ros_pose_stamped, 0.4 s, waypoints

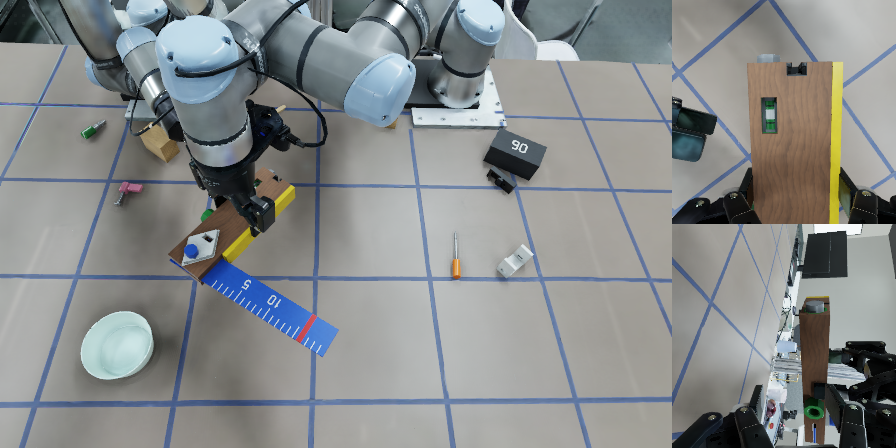R 462 -171 211, 81 53 -26, 20 17 97, 59. L 545 -125 229, 1 -2 -100, 60 80 -1, 71. Camera 891 -2 803, -51 5 -86, 1 100 5
right_pose: {position: {x: 0.4622, y: -0.1715, z: 0.2113}, orientation: {x: 0.365, y: 0.705, z: 0.530, w: 0.300}}
right_gripper: {position: 0.0591}
left_pose: {position: {x: 0.5455, y: -0.1255, z: 0.2286}, orientation: {x: 0.317, y: 0.948, z: -0.010, w: 0.008}}
left_gripper: {position: 0.0706}

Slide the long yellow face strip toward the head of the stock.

right_pose: {position: {x: 0.4399, y: -0.2242, z: 0.1856}, orientation: {x: 0.410, y: 0.840, z: 0.311, w: 0.175}}
right_gripper: {position: 0.0594}
left_pose: {position: {x: 0.5455, y: -0.1255, z: 0.2289}, orientation: {x: 0.317, y: 0.948, z: -0.010, w: 0.008}}
left_gripper: {position: 0.0302}
